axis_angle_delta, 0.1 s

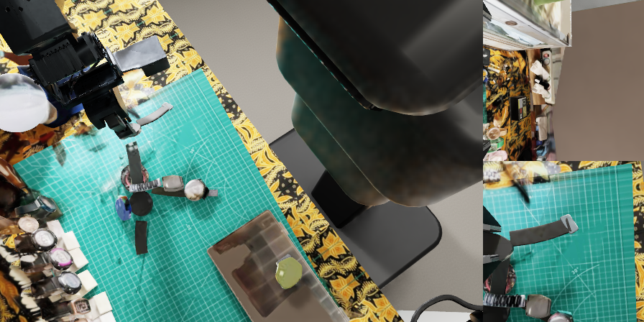R 223 -298 99, -7 12 -99, 19 98 10, 24. L 262 234 294, 96 -13 -23, -14 -99 -1, 107. Camera 227 83 830, -18 -26 -95, -82 58 0

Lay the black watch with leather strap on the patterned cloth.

right position: -0.7 -3.8 -0.4; rotation: -0.50 0.60 -0.63 4.0; gripper: 0.0
